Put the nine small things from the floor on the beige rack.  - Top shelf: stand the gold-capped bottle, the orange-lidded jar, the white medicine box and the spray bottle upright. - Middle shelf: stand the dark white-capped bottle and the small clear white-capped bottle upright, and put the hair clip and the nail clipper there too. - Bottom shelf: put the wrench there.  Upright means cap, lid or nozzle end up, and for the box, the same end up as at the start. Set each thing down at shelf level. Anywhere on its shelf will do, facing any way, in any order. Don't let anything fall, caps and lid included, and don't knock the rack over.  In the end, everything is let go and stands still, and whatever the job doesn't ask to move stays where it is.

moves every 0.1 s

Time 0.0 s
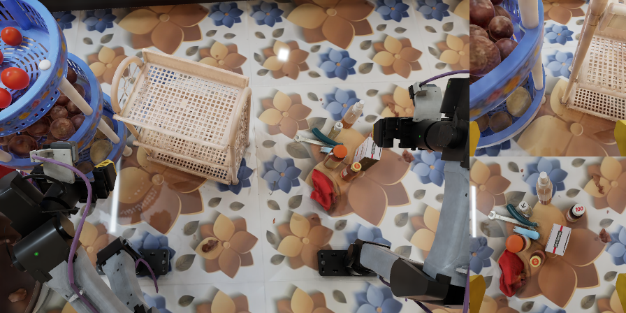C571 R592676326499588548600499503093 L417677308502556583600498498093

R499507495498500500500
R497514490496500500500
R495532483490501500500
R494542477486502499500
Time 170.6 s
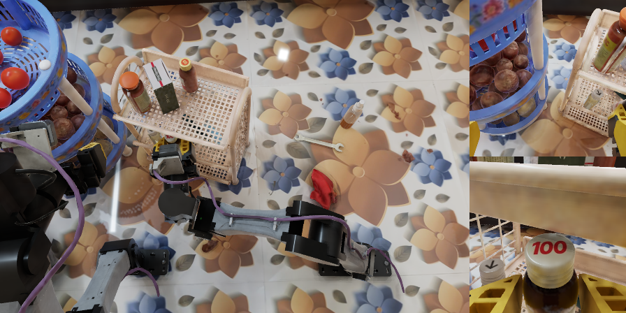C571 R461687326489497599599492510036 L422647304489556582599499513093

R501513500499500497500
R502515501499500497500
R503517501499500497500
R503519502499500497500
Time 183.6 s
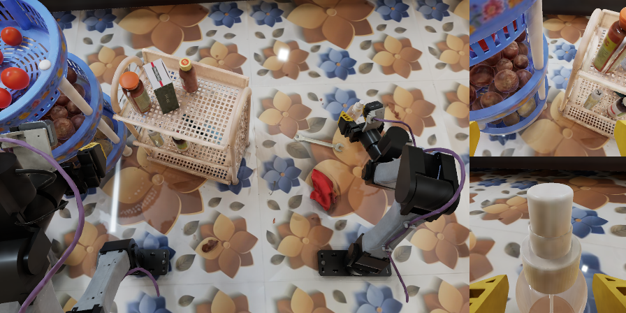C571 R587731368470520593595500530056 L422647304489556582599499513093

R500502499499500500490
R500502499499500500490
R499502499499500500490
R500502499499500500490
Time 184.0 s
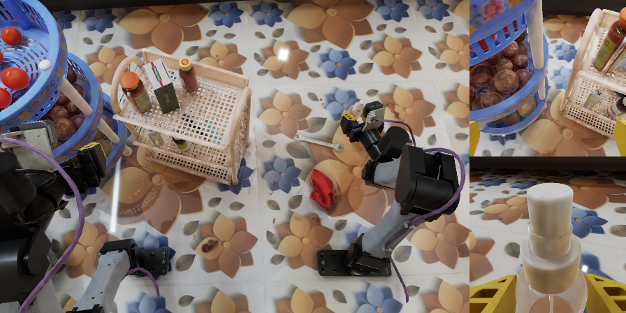C571 R587731368470520593595500530042 L422647304489556582599499513093

R500502499500500500490
R499502499499500500490
R499502499499499500490
R499502499499499500495
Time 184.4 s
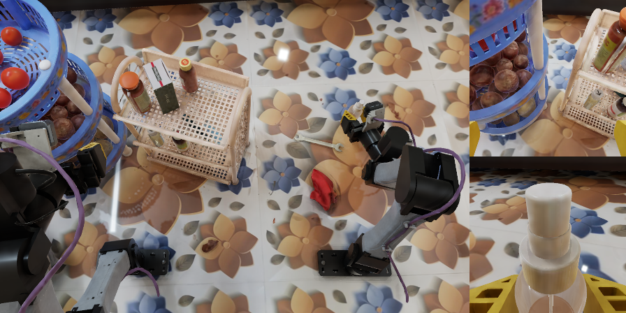C571 R587731368470520593595500530039 L422647304489556582599499513093

R499502499499499500495
R499494499499500500495
R499486498498500500505
R495466497499499500500
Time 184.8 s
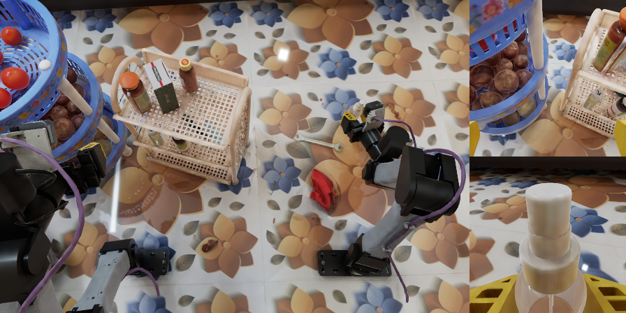C571 R587731368470522593595501530039 L422647304489556582599499513093

R491447497
R481425497503499500500
R472415498505499500500
R462417497504499501500
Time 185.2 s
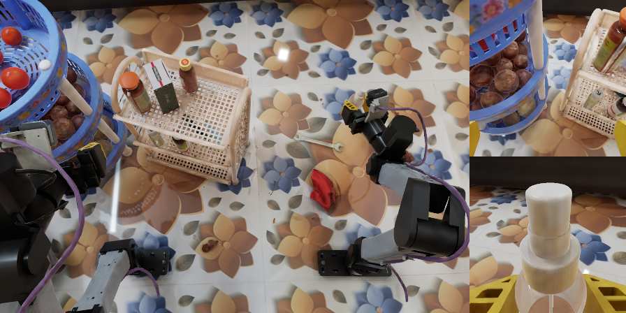C571 R580709367468518593594499533039 L422647304489556582599499513093

R458424495503500501500
R454433493501501502500
R452436492501502502500
R451436491503502502500
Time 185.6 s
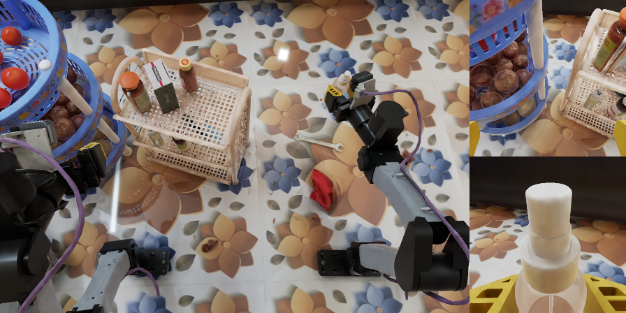C571 R561689366463515591592498538039 L422647304489556582599499513093

R451432491504503502500
R453428491506504502500
R454425491508505503500
R455424490510505503500
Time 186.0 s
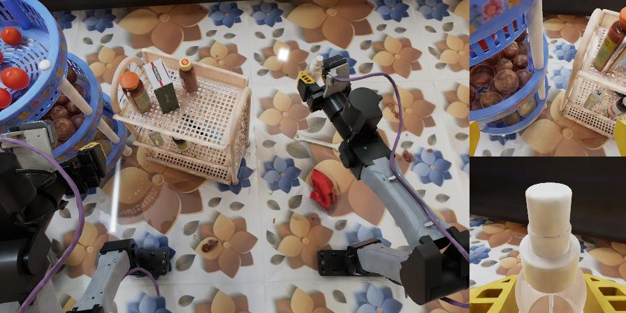C571 R540671364459511591591497541039 L422647304489556582599499513093

R456424490510505504500
R455426492510505504500
R453432495510505504500
R451442492507505502500
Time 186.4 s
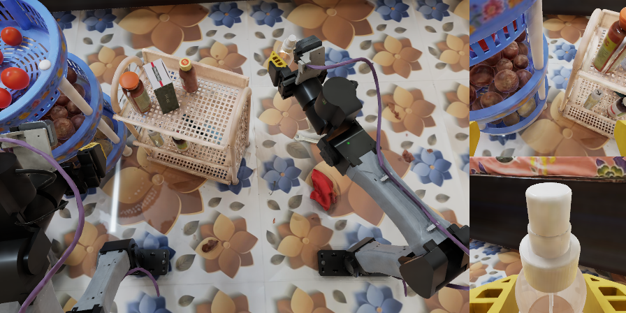C571 R520648361457498590590496543039 L422647304489556582599499513093

R449447487506506501500
R448454475502507500500
R448461466500508499500
R452478456494510497500
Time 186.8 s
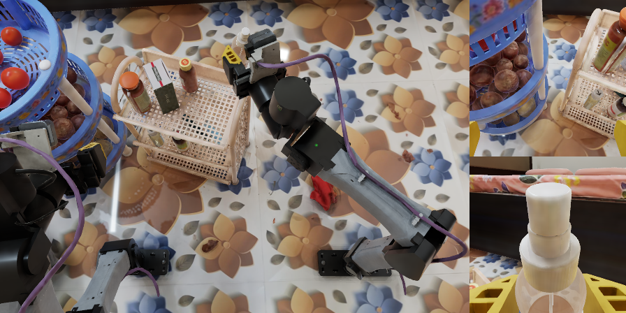C571 R496634351457495590590497543039 L422647304489556582599499513093

R457494451490512495500
R462513452485513493500
R466525456483514493500
R475537473484514494500
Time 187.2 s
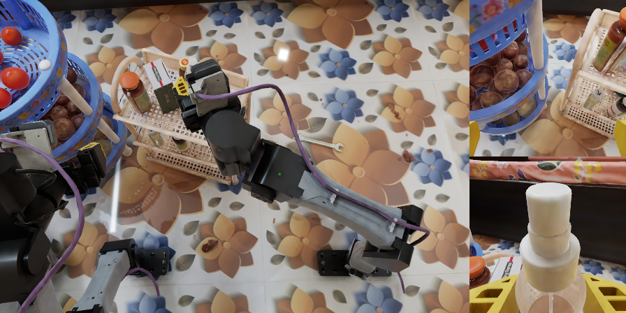C571 R477635333460508591592498540039 L422647304489556582599499513093

R481544487486514495500
R491544504490512496500
R496537512494510498500
R503523514497507500500
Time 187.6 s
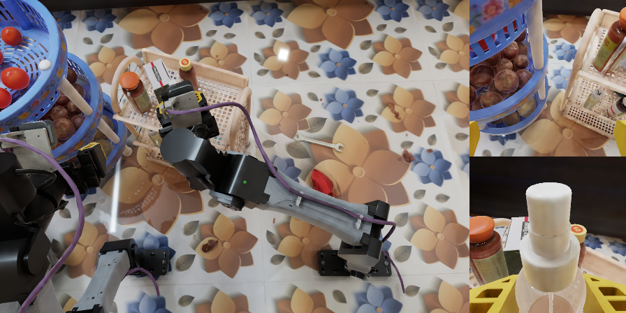C571 R470649331468520593594496534039 L422647304489556582599499513093

R506513512499505502500
R506507510500504502500
R506502510501504502500
R507496509501504504500
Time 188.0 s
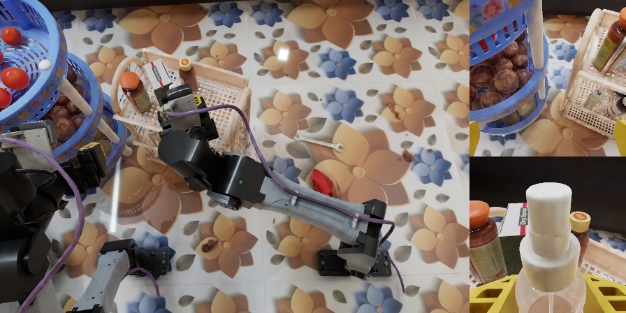C571 R469653332469522592594495533039 L422647304489556582599499513093

R507495509501504504500
R506495509501504504500
R506495509501504504500
R507495509502504504500
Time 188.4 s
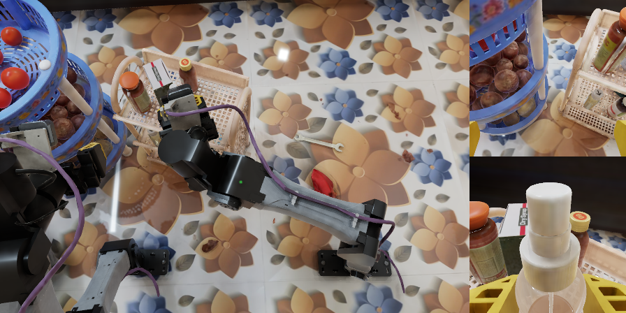C571 R469653332469522592594495533039 L422647304489556582599499513093

R506495509502504503500
R506495509502504503500
R507495509501504503500
R507495509501504503500
R507495509501504503500
R507495508502504503500
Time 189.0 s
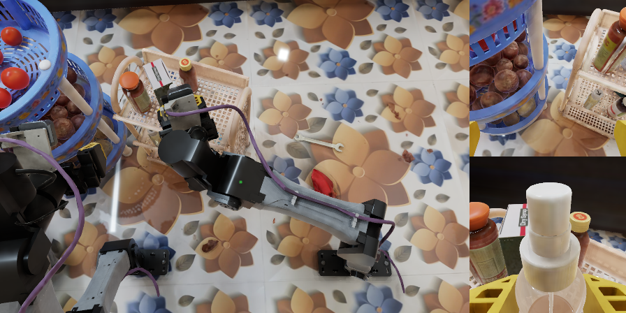C571 R469653332469522593594496533039 L422647304489556582599499513093

R507495509502504503500
R506496507501503503500
R505496506501503502500
R504497505501503502500
R504497505501503502500
R504496505501502502500
R504497505501502502500
R504497505501502502500
R504497505501502502500
R504497505501502502500
R504497505501502502500
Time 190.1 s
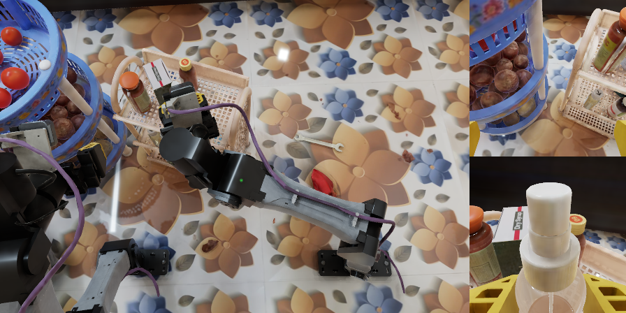C571 R470652333470521593595496531039 L422647304489556582599499513093

R504497504501502502500
R503498503
R502498501
R502498500
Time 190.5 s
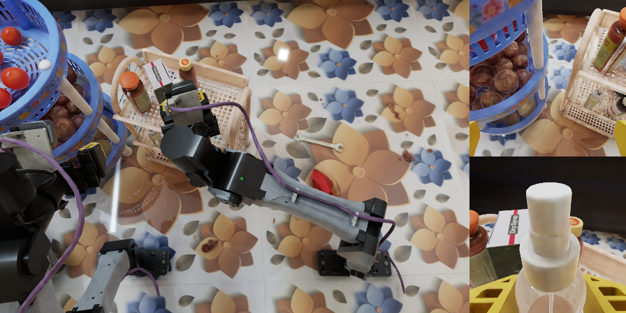C571 R471652334471520593595497531039 L422647304489556582599499513093

R502498500
R504496499
R506495498501501502500
R507494498
R507496498
R507493498501501503500
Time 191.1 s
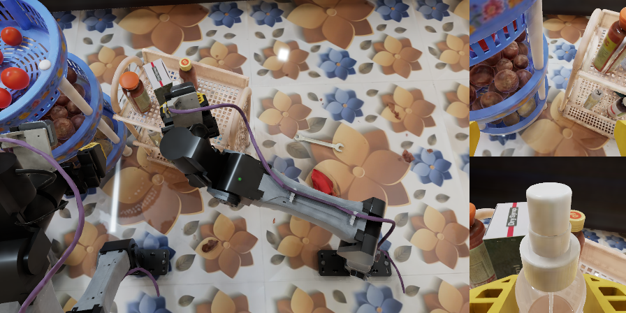C571 R470655334471521593595496530039 L422647304489556582599499513093

R507493497502500504500
R508492497502500504500
R509491497502500504500
R500500500500500500500
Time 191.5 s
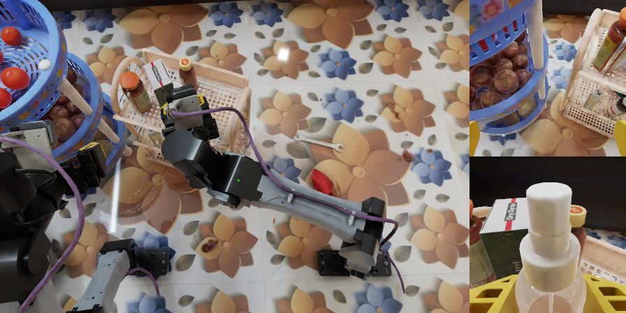C571 R470656335471520594595498530039 L422647304489556582599499513093

hold
hold
hold
R500499500500500500521
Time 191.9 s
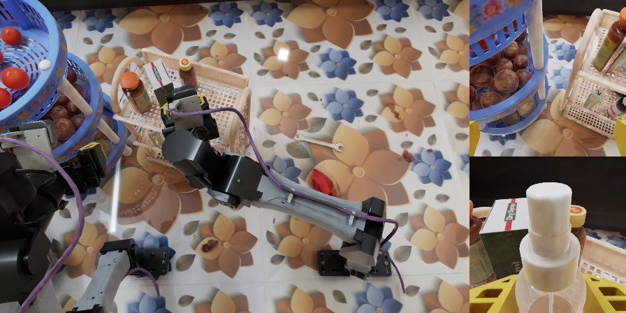C571 R470656335471519594595498530042 L422647304489556582599499513093

R500499500500500500521
R501499500500500500514
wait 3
R505493489
R509488479500500498500
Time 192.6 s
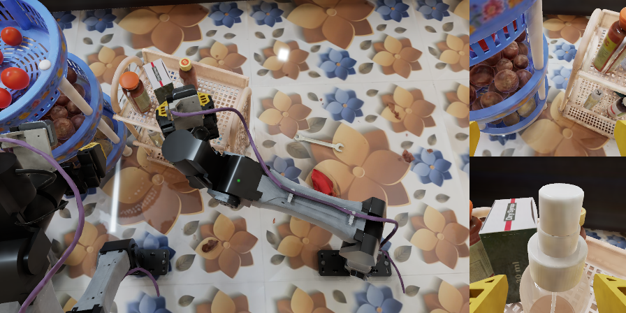C571 R470656335472519594596498529059 L422647304489556582599499513093

R514477466500500499500
R520466455500499500500
R531463444499496499500
R544464441497494497500
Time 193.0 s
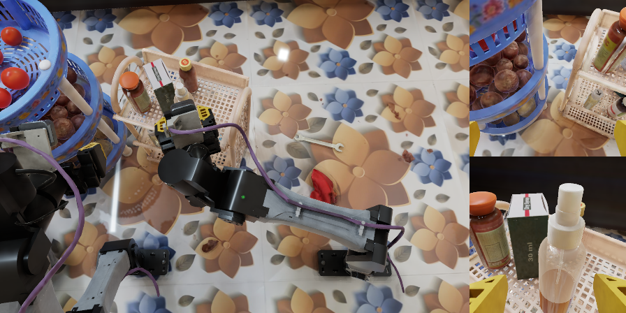C571 R472651323470521593595496532059 L422647304489556582599499513093

R559481453493489491495
R566504466489484485495
R569534481484476477490
R567551489481468473490
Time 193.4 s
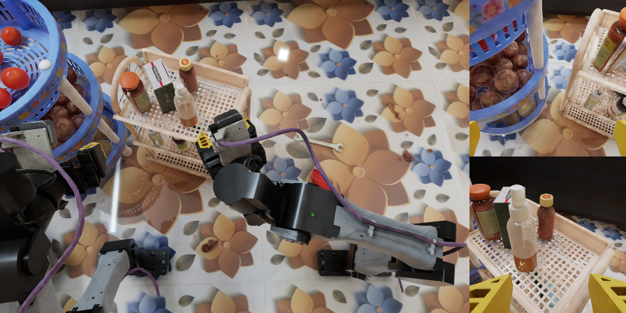C571 R493648315460531587590493544050 L422647304489556582599499513093

R569561495480465471491
R566563492480462472500
R561563490479462476500
R557564489479462479500
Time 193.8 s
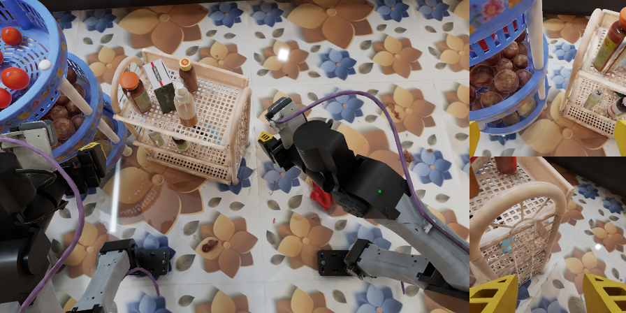C571 R521663322455556570577484562044 L422647304489556582599499513093

R553565490478464483500
R551564490479465487500
R549560489481466491500
R547557490483467494500
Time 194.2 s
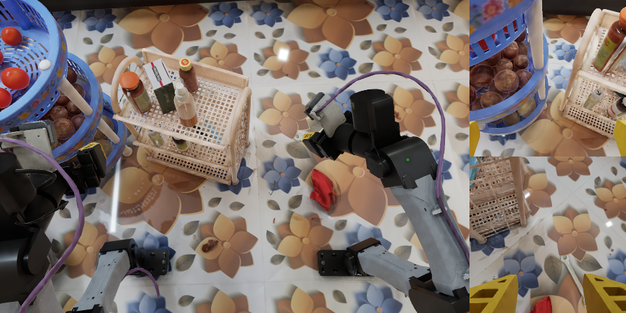C571 R545681329456574551564486575044 L422647304489556582599499513093

R546557494485468496500
R546557496486468498500
R546555497489469501500
R545552498491469504500
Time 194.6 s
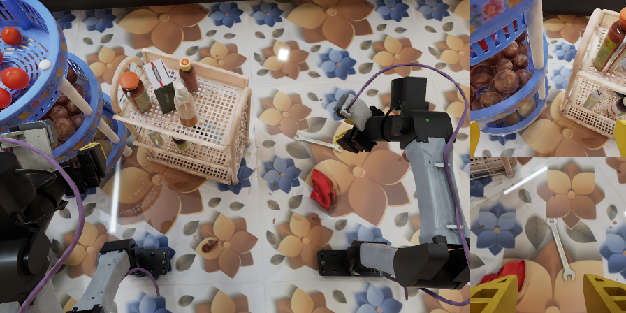C571 R568699335455583533550493586044 L422647304489556582599499513093

R537553502494471506500
R530553506495473506500
R513549509498477507500
R501546512500482507500
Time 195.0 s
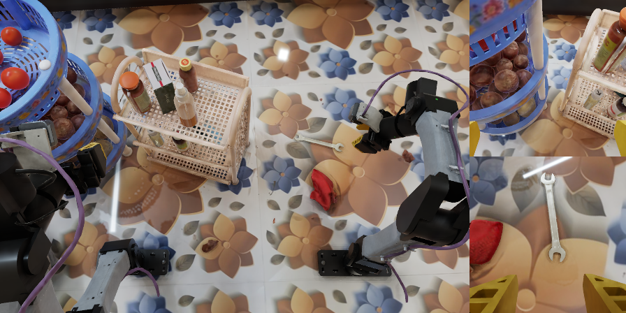C571 R583720340451586516534501594044 L422647304489556582599499513093

R490537511502486507500
R485532511503490507500
R482524505501493508500
R481519499499495508500
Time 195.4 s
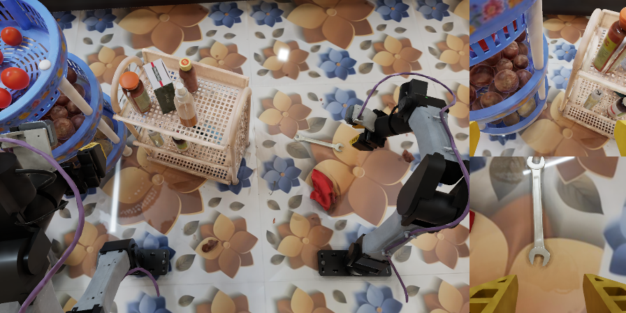C571 R584730346451586516528498596044 L422647304489556582599499513093

R480511495498495508500
R479506492498495508500
R479504489497496509500
R479503487496496509500
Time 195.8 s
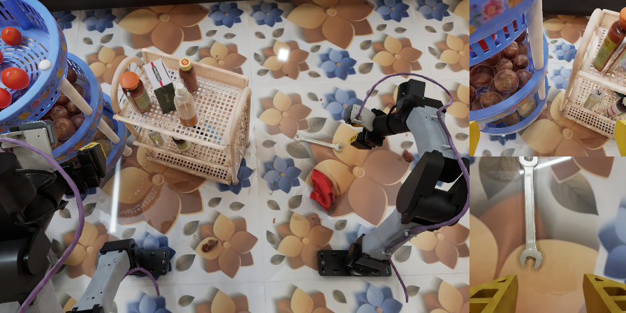C571 R584732347452586518528495596044 L422647304489556582599499513093

R479503486495496509500
R479501487495496509500
R479501487495496509500
R480501487495496509500
R480501487495496509500
R480501487495496509500
R480501487495496509500
R480501487495496509500
